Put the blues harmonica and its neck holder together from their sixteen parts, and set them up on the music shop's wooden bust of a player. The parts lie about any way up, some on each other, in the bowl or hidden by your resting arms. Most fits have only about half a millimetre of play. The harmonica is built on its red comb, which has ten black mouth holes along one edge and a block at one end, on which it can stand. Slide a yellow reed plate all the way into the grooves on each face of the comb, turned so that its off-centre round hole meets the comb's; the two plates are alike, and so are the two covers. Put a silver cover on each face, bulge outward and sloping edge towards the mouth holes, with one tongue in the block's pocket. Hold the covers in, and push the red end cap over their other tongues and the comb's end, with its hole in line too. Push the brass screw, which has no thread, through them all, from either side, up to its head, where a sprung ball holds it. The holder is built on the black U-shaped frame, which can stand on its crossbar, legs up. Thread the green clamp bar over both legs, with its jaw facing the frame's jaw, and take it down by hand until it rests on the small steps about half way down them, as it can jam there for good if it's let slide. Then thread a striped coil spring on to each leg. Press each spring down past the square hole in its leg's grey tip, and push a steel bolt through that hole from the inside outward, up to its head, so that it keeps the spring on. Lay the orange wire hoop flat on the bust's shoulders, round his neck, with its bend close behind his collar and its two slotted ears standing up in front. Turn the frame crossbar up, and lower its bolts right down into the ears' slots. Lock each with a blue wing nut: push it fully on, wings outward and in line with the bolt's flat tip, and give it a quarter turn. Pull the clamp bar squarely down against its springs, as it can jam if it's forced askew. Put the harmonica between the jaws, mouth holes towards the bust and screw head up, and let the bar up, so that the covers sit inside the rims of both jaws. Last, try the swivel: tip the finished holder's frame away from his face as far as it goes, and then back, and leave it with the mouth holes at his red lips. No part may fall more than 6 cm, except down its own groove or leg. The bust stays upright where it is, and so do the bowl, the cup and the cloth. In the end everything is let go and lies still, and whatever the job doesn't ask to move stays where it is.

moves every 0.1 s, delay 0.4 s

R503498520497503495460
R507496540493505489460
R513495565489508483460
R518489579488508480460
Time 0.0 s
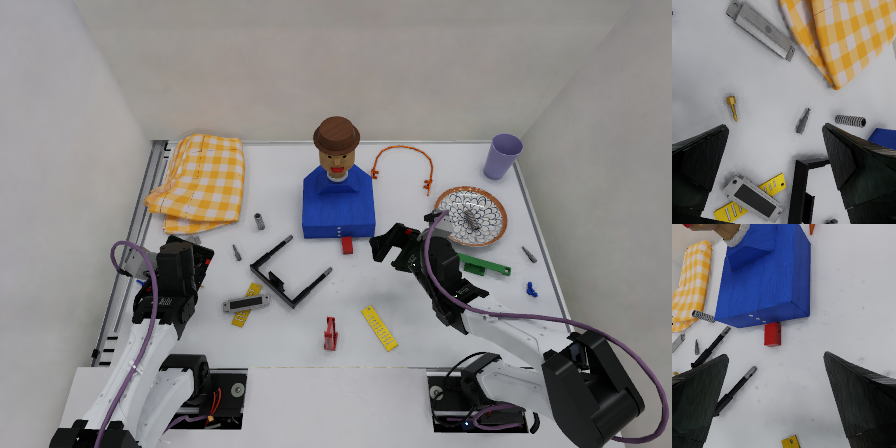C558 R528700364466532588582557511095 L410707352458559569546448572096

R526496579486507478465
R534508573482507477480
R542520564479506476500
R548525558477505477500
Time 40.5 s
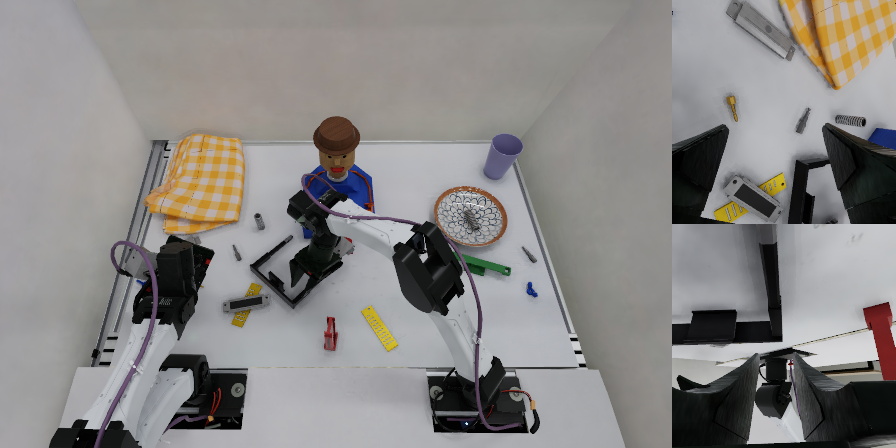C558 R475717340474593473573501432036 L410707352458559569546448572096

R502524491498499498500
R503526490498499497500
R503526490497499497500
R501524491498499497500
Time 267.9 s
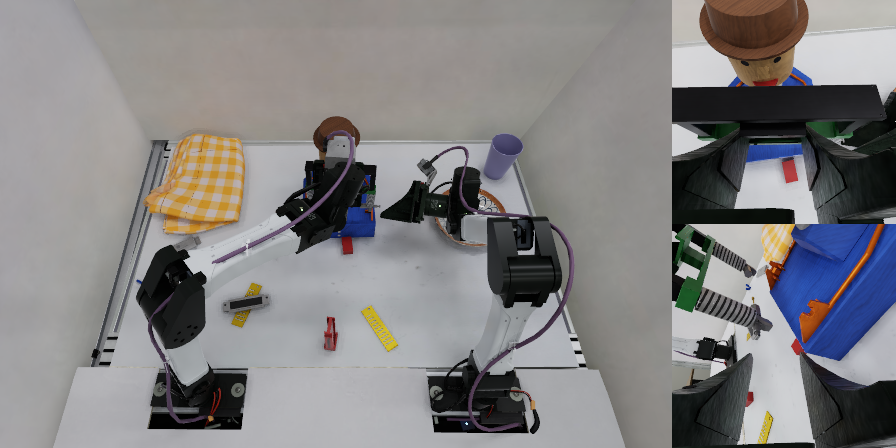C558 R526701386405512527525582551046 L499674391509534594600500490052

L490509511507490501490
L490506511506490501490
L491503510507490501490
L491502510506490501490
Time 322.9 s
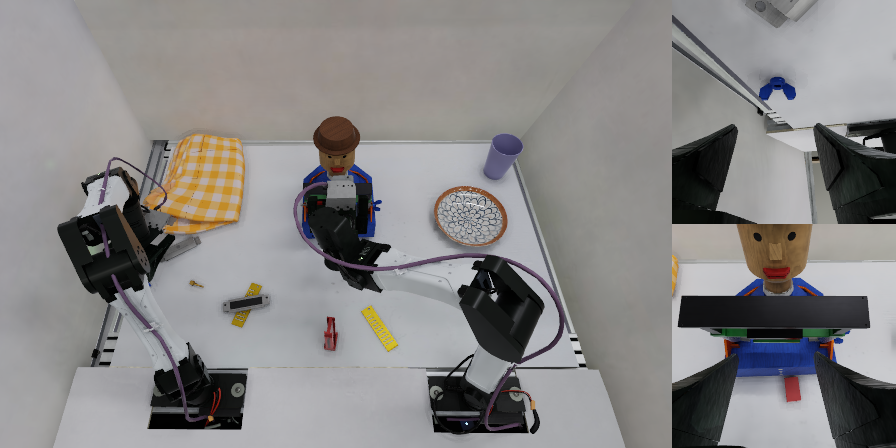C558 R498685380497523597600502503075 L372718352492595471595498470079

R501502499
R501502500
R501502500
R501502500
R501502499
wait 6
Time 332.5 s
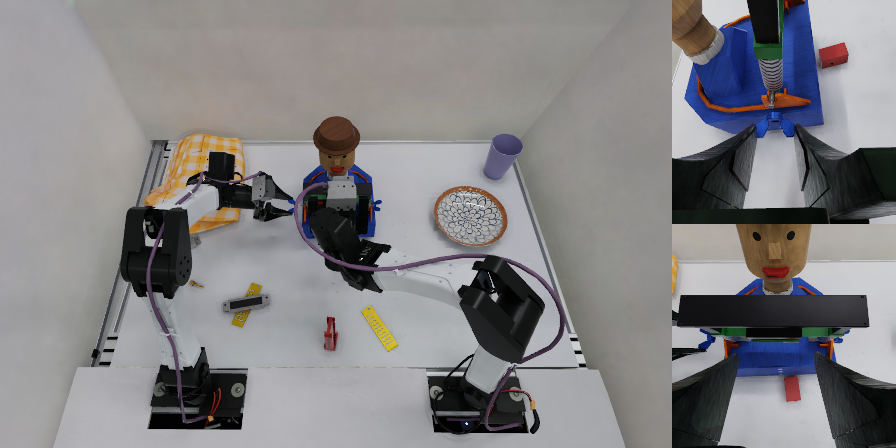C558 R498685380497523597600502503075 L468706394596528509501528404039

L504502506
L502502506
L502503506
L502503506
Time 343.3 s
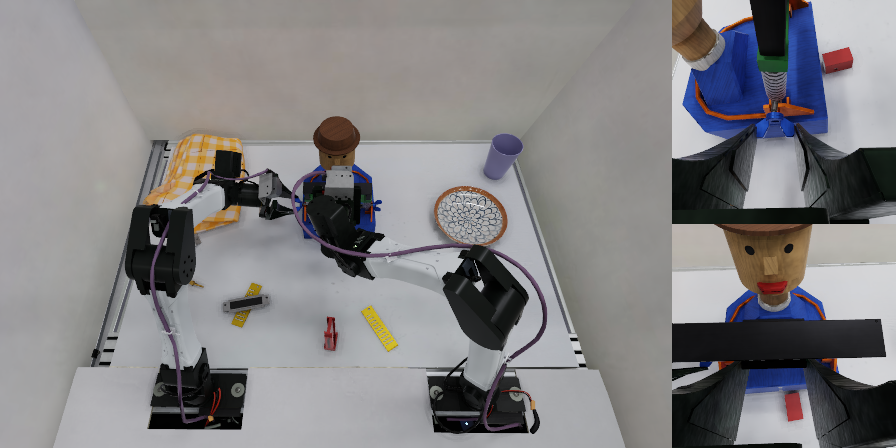C558 R498686388501523597600501499052 L471706396595528509501527404039

hold
hold
hold
hold
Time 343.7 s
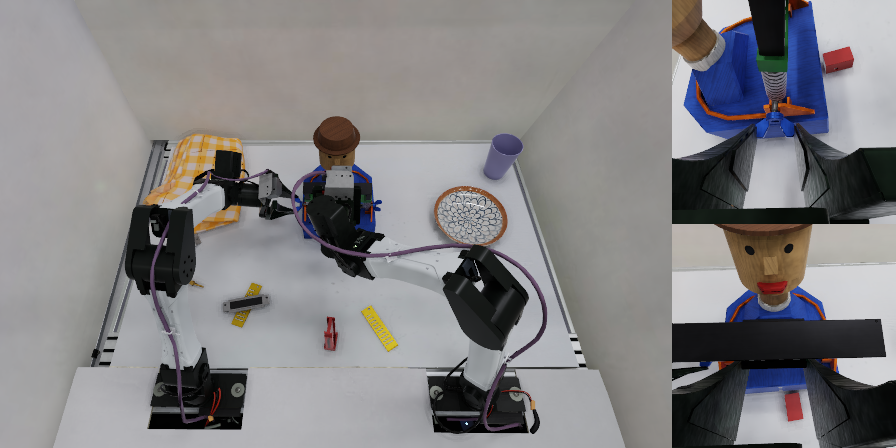C558 R498686388501523597600501499052 L471706396595528509501528404039

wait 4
L501499499
L501500500
L502500500
L502500500
L503500500
L503500500
L504500500
L504500500
L504500500
L504499501
L503499501
L503499502
L502499501
L502499501
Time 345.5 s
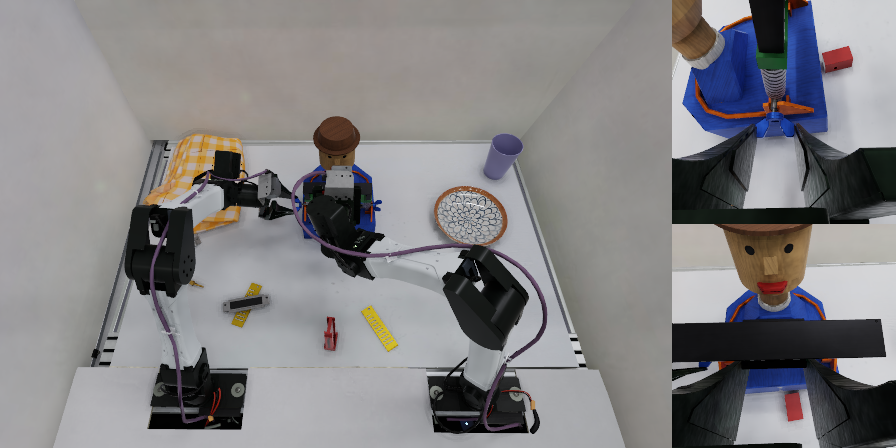C558 R498686388501523597600501499052 L471707396596528509501527404039

L502500500
hold
hold
hold
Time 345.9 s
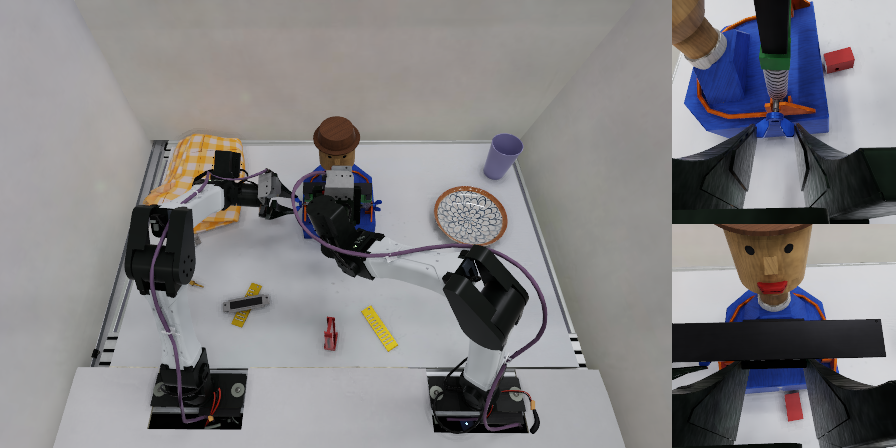C558 R498686388501523597600501499052 L471706396596528509502527404039

hold
L498500501
L496500501
L496499501
L496499501
L497498500
L499498499
L499498499
L500498499
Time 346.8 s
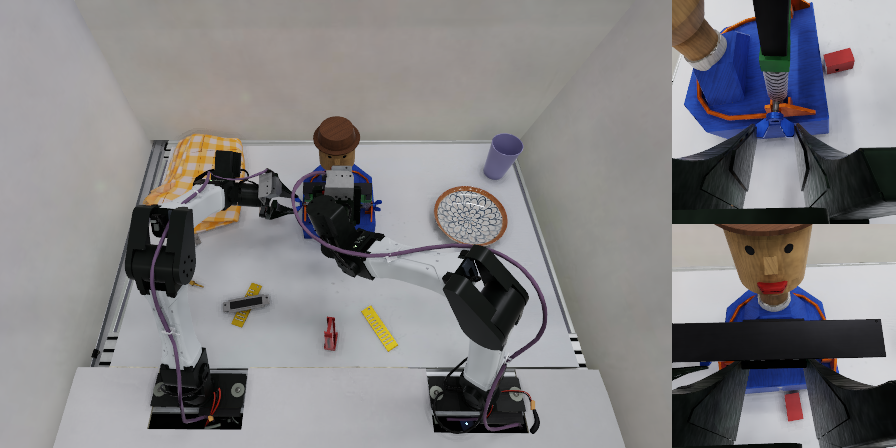C558 R498686388501523597600501499052 L471706396596528509501527404039

L501498499
L502498499
L502498499
L503498499
L503498499
L503498499
L503498500
L503498499
L502498499
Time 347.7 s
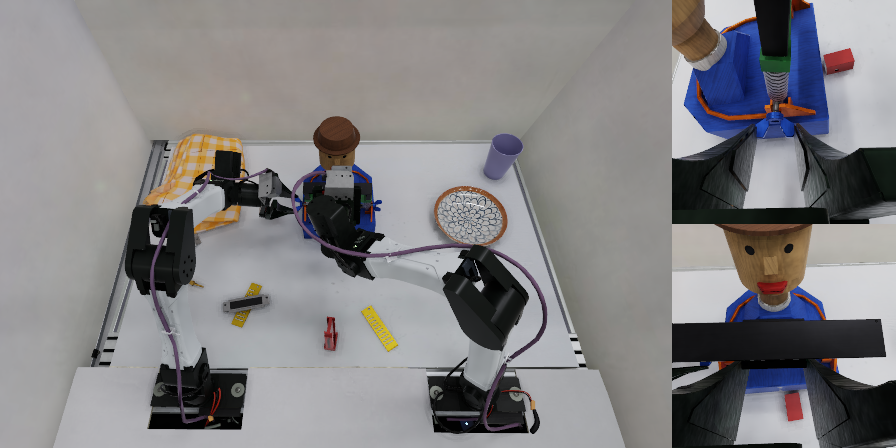C558 R498686388501523597600501499052 L472706396596528509502527404039

L502498499
L502499499
L502499499
L500500500
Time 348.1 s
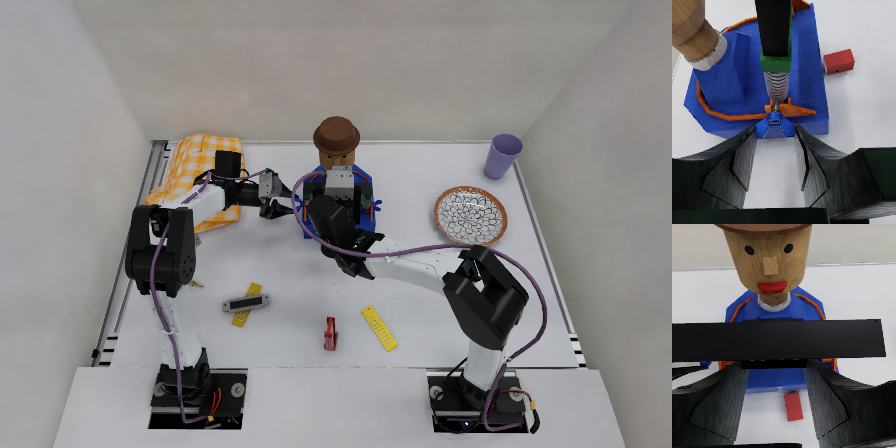C558 R498686388501523597600501499052 L472706396596528509502527404039

L500500500
L498500500
L498500500
R498500499
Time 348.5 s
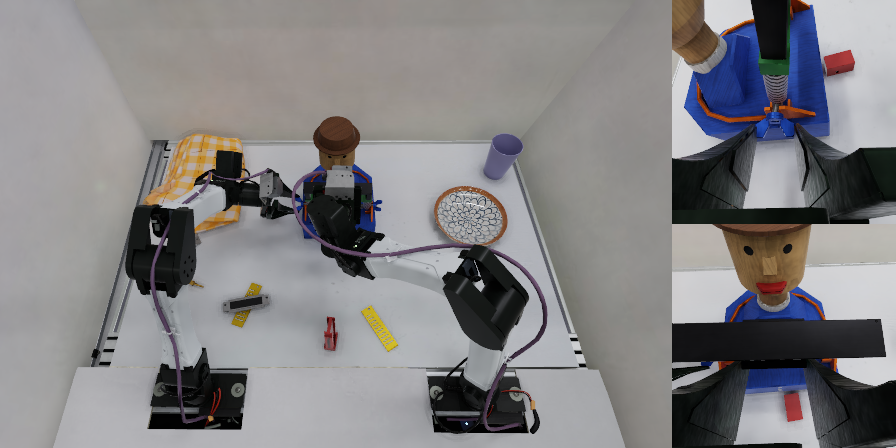C558 R498686388501523597600501499052 L473706396596528509501527404039

R497500499 L499499500
R497500499
R496500499
R496500499 L500499500
R496500499 L501499500
R495500499
R495500499 L502500500
R495500499
R495500499
R496500499
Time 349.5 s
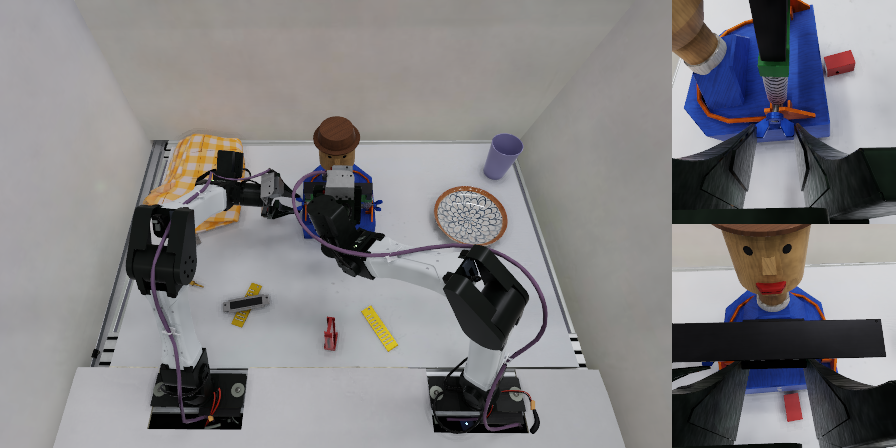C558 R498686388501523597600501498052 L473706396596528509501527404039

R496500499
R496500499
R496500499
R496500500
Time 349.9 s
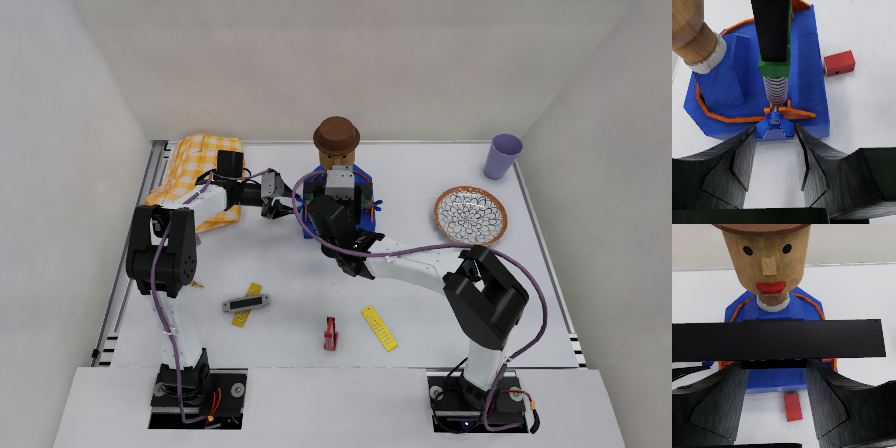C558 R498686388501523597600501498052 L473706396595528509502527404039

R496500500
R496500500
R496501500
R497501500
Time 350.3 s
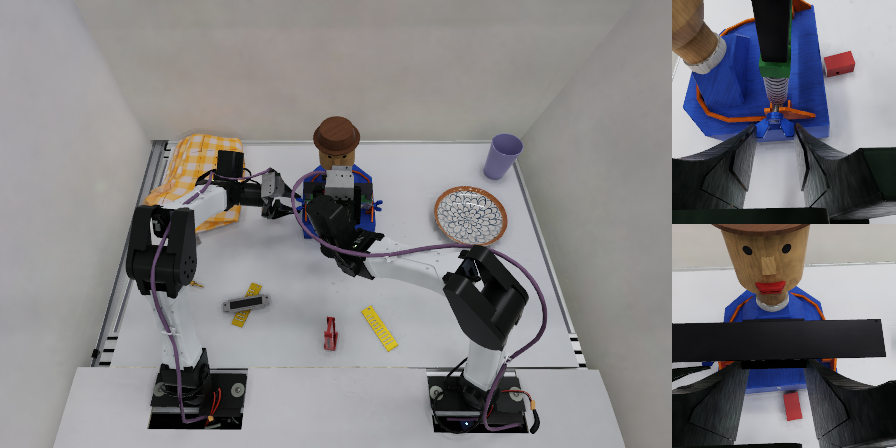C558 R498686388502523597600501498052 L473706396595528509502526404039

R497500500
R498501500
R498501500
R498501500
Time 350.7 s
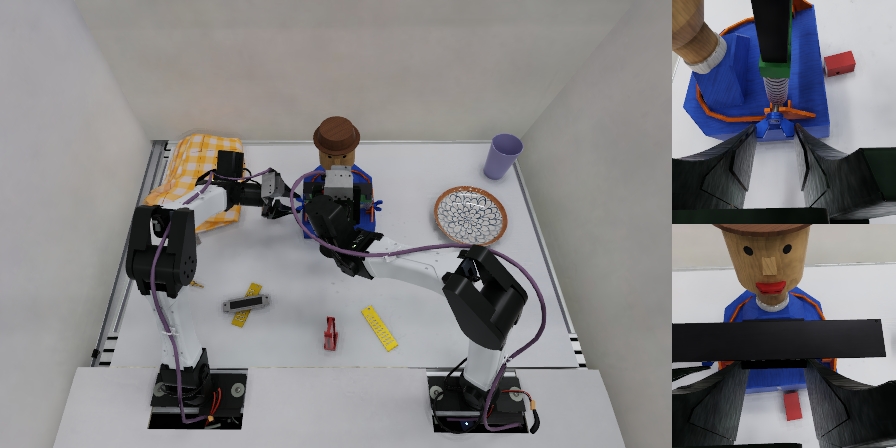C558 R498686388502523597600500497052 L473706396595528510502526404039

R498501500
R498501500
R498501500 L499500501498501499490
R498500500 L497500501496500499490
R498501500 L497500501493500499490
R498501500 L498501502491500499490
R498500500 L499501501496501499490
L501501500503502498490
L502501500509502497490
L502501500514502497490
L501501501509501498490
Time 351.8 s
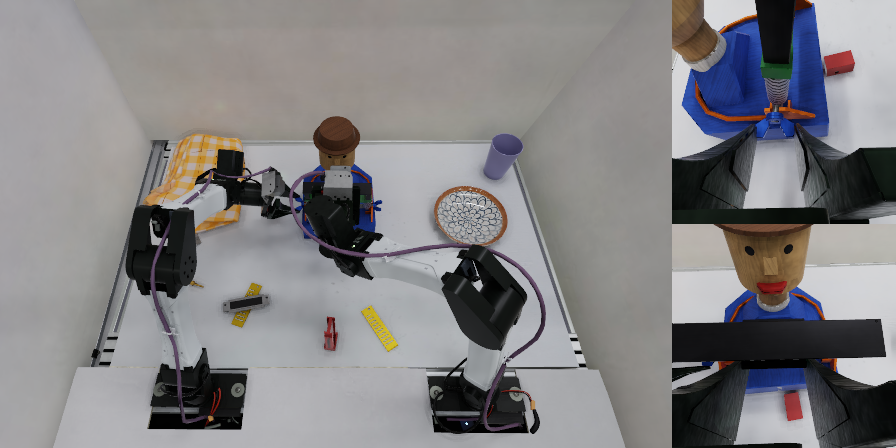C558 R498686387502523597600500498052 L473706396595530510502524403039

L500500502501501498490
L500501502497501499490
L500500502497501499490
L500501502497501499490
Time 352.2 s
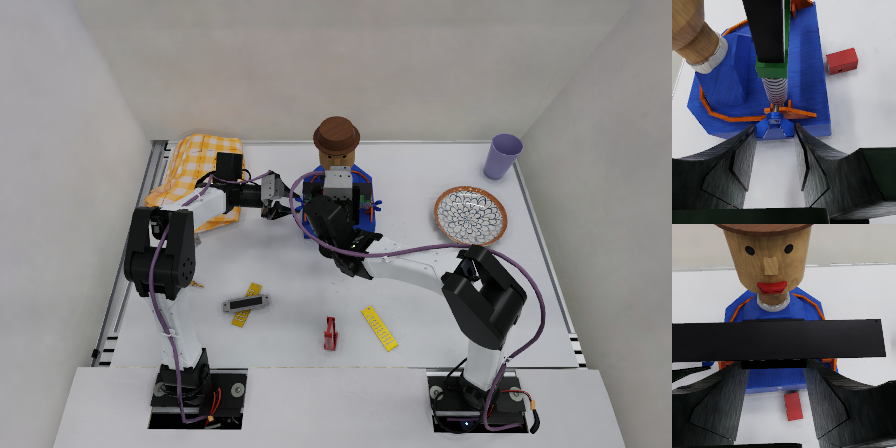C558 R498686387502523597600500498052 L473706396595528512502531405039

L500500502497501499490
L500500502498501499490
L500500502498501499490
hold
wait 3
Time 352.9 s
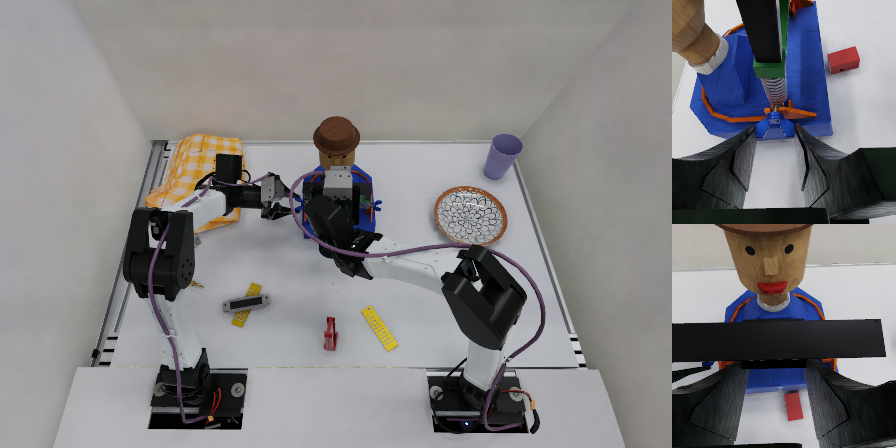C558 R498686387502523597600500498052 L472706396595528512503532405039

hold
hold
hold
R501501501 L499500501500501500490
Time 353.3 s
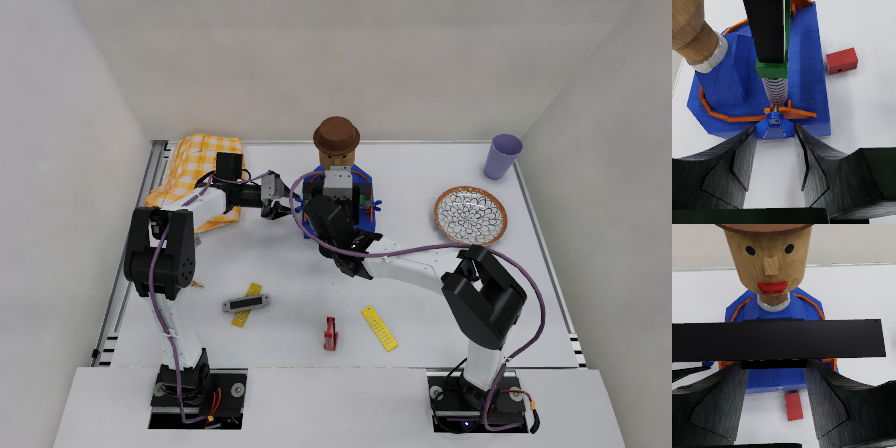C558 R498686387502523597600500498052 L472706396595529511503529404039

R503501502 L498500500499500502490
R503501502 L499500499500500503490
R504500502 L500500499501501504490
R504501502 L500501499501501505490
R504501502 L500501499501501506490
R505500501 L501501500502501507490
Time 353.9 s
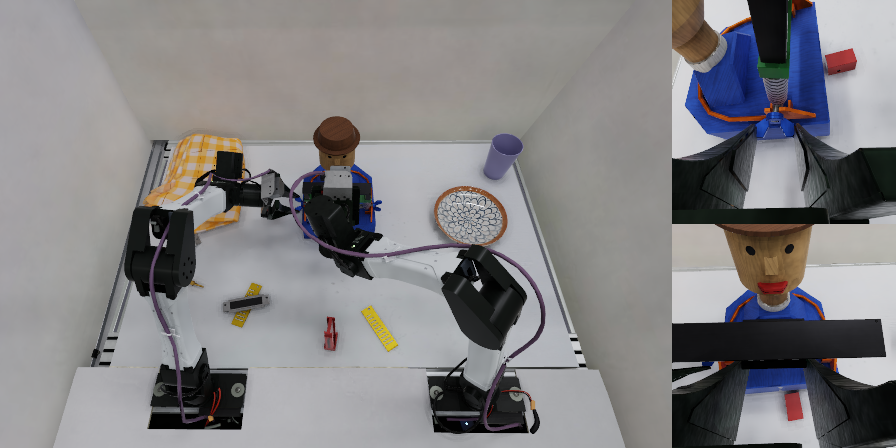C558 R498686387502523597600500498052 L472706396595529511502528404039

R505500501 L502501500502501507490
R504500500 L502501500502501507490
R502500500 L503501500502501506490
R502500499 L503501499502501504490
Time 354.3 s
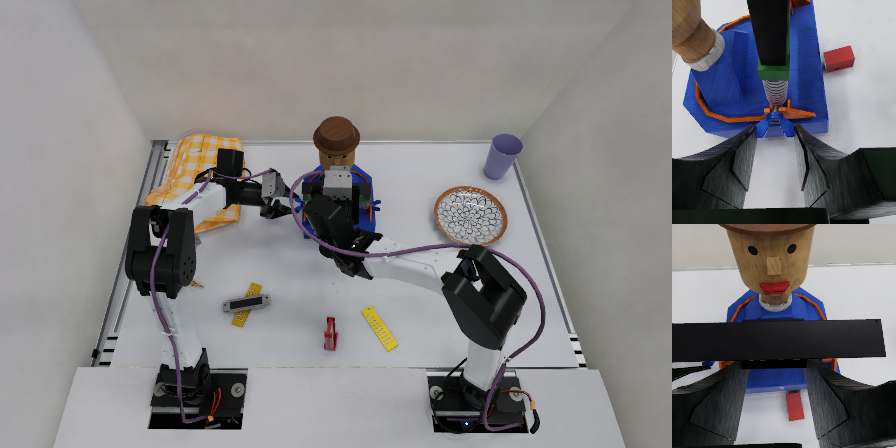C558 R497686388501523597600501499052 L472706396594532510501527404039

L504501499502501503490
L504501500502500502490
L505501499
L505501499
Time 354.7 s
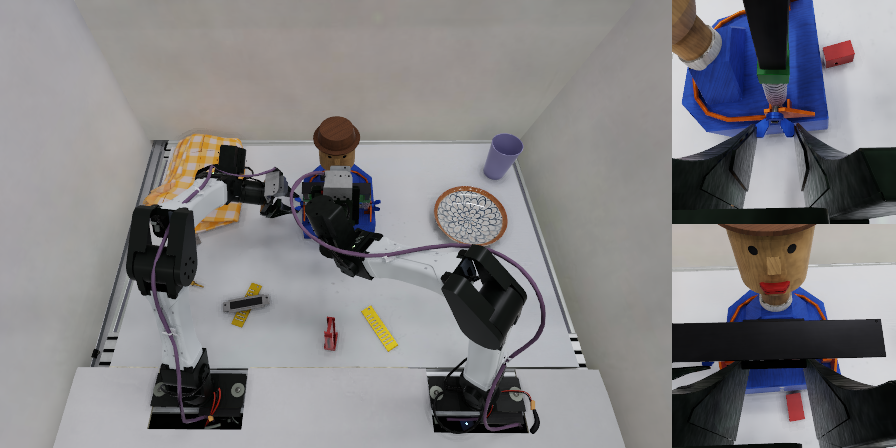C558 R497686388501523597600501499052 L472706396593537509499527404039

L505501500502501502490
L505501500502500502490
L505501500502500502490
L505501500
L505501500
L505501500
L505501500
L505501500
L505501500
R503500501499501499490 L503501500
R504500503498501499490 L501501500
R504500503497501499490 L500501500500500502490
R503499504496501499490 L500501500498500502490
R503499504496501499490 L501501500497500502490
R503499504496501499490 L501501500497500501490
R503499504496501499490 L503501499501500501490
R503499503497501499490 L504501498505501501490
R503499503497501499490 L504501499507501501490
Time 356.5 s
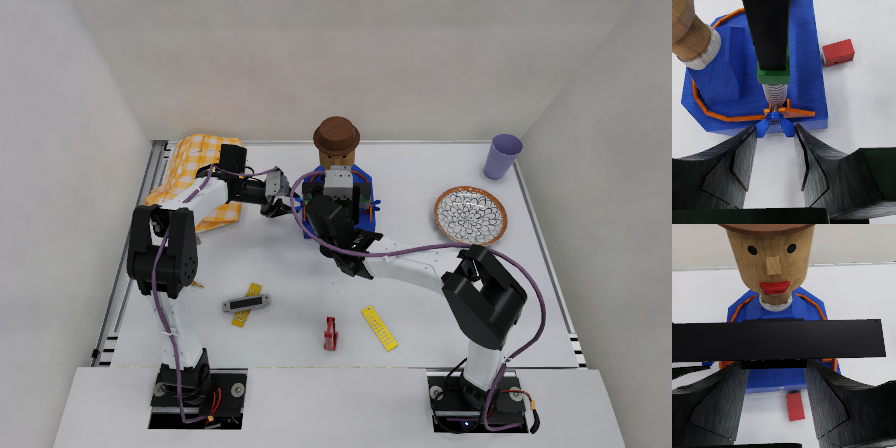C558 R497686388501523597600501499052 L472706396592538509498526403039

R502499503 L503501499509501501490
R502499502 L502501499508500501490
L500501498506500501490
L500501498505499501490
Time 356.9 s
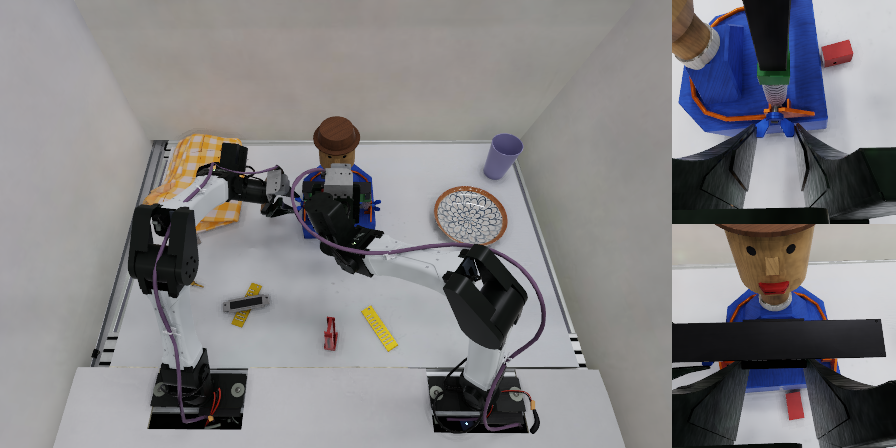C558 R497686388501525597600501499052 L473706396592539508498525403039

L499501498504499502490
L499501498504499502490
L499501498503499502490
L499501498503499502490
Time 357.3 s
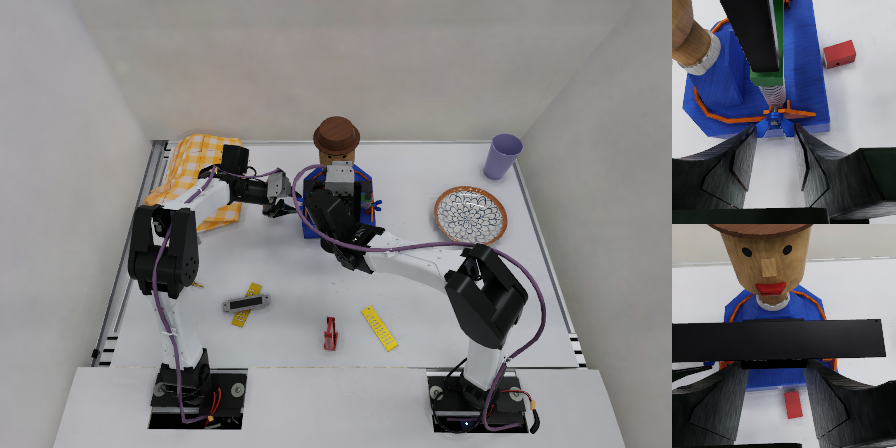C558 R498686389502527596600501498052 L474706396592537509497529404039

L499501498502499502490
L499501498
L499501498
L497500499505499501490
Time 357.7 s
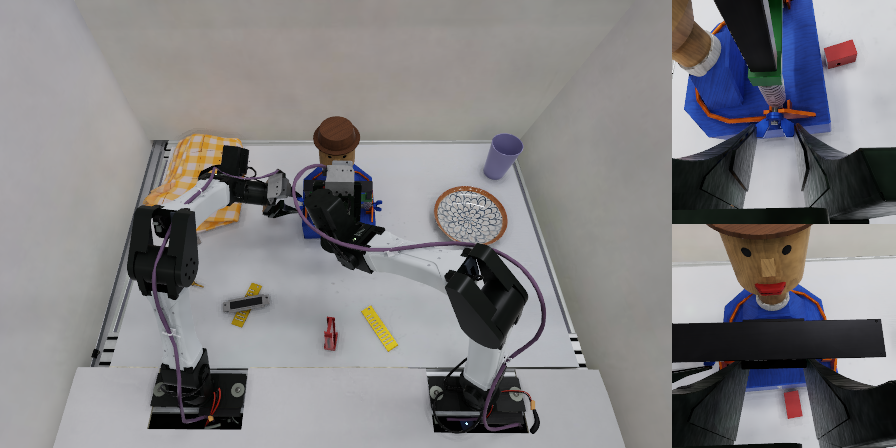C558 R498686389502527596600501498052 L474706396592537509497531405039

L496500500508499501490
L497501499514499500490
L499500498519499500490
L499500499523499500490
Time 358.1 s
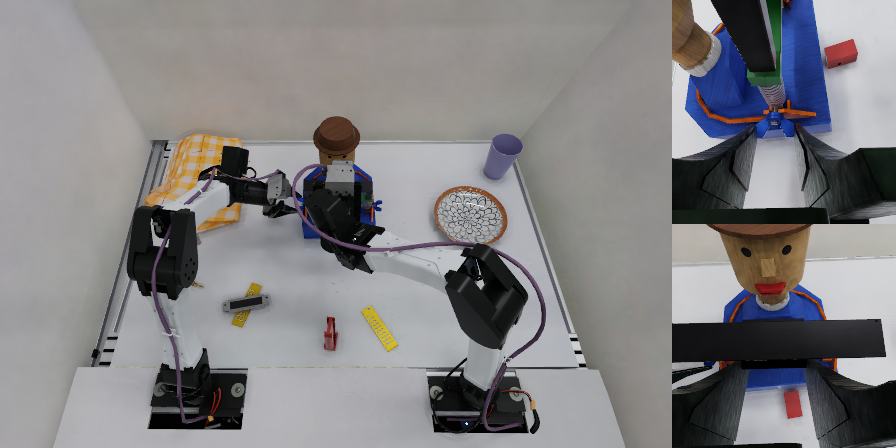C558 R498686389502527596600501498052 L474706396592537510498532405039

L498500499524499500490
L498500499524500500490
L498500499524500500490
L498500500524499500490
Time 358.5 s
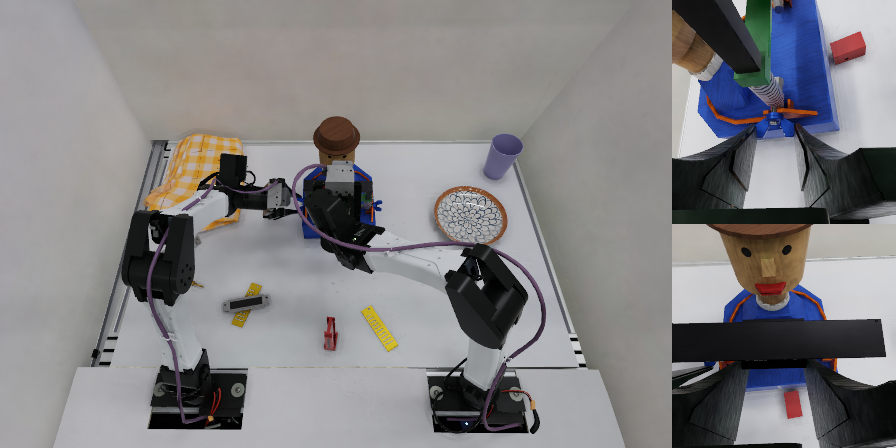C558 R498686389502527596600501498052 L474706396592535516498546411039

L497500500524499500490
L497500500525499500490
L497500500525499500490
L497500500526500500490
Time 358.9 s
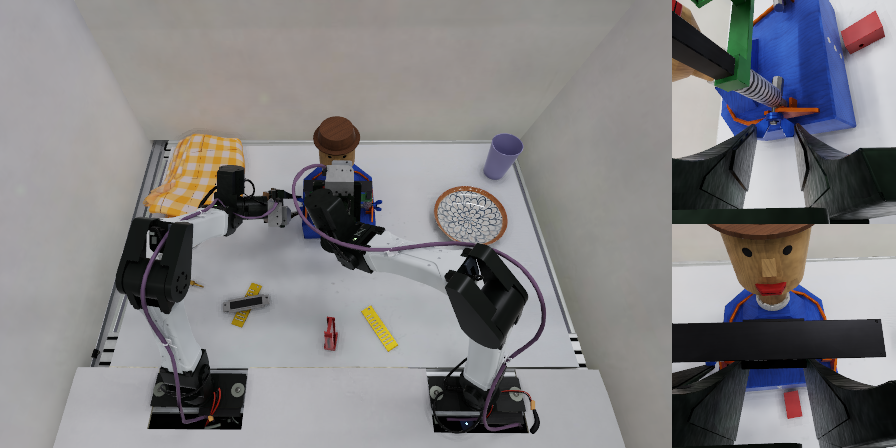C558 R498686389502527596600501498052 L474707395593529524499566425039

L497500501527500499490
R502501502 L498500502528501499490
R502501502 L499500502528501499490
R501501502 L498500502528500500490
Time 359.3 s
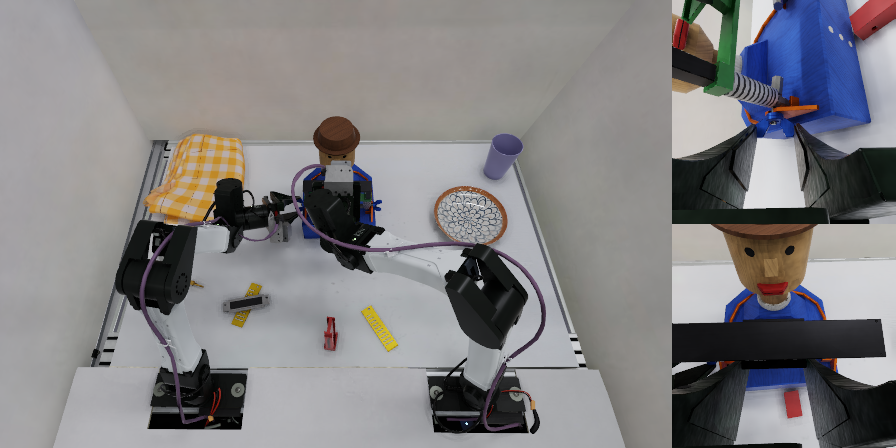C558 R498686388501527596600501499052 L473707395592523532500582443039

R502501502 L498500502529500500490
R501501501 L498500502529499500490
R501501501 L498500502529499500490
R501501501 L498499502521499500490
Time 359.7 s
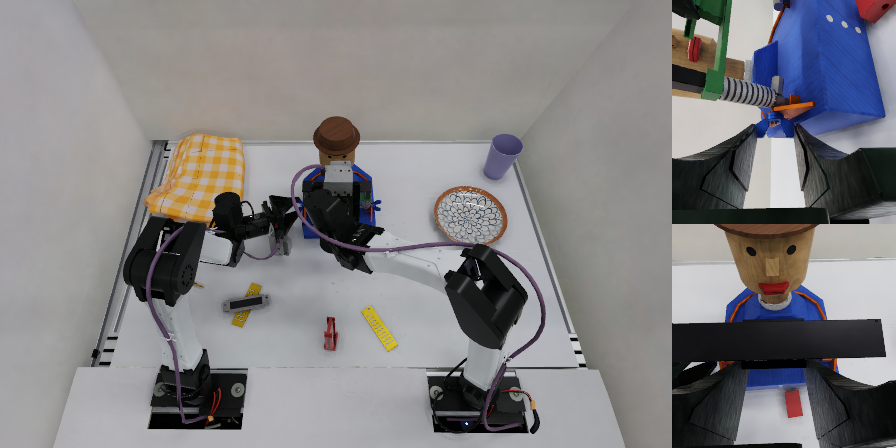C558 R497686388501527596600501499052 L473707394593513536501594465039

L498499502513499500490
L498499502507499500490
L498499502504499500490
L498499502504499500490
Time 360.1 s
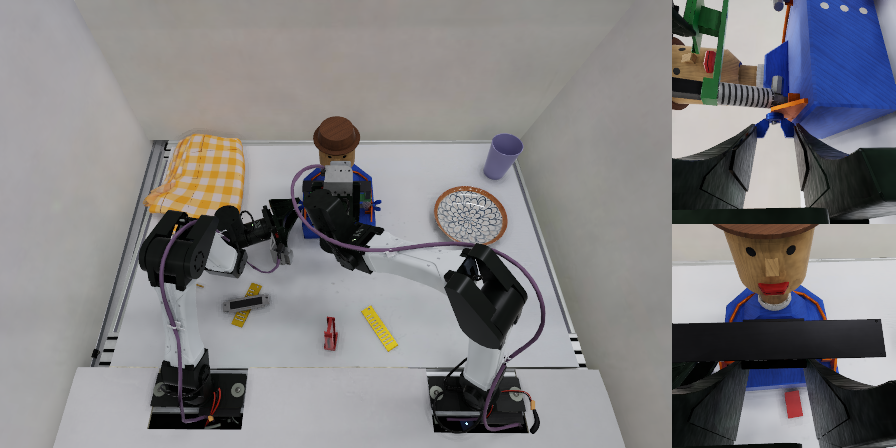C558 R498686388501527596600501499052 L473708395593503537501599490039

L498499502504499500490
L498499502503499500490
L498499502
L498499502
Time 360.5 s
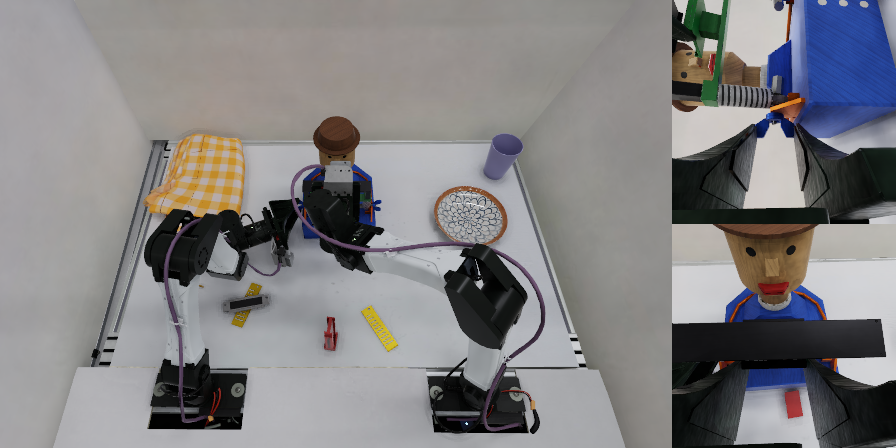C558 R498686388501527596600501499052 L473708394593500537502600495039

L498499502
L499499502
R499501498501500500528 L497500501500500500530
R498501496502500500528 L495500501499500499530
